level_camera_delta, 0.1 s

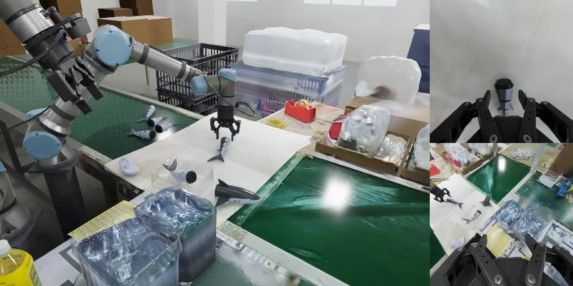R -274 243 638, 48 88 4, 8 0 -100, 88. L 50 634 1232, 0 100 0, 96 0 -27, 68. Camera 681, 0 47 88, 100 0 0

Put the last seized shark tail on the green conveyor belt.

L500516500500500500498
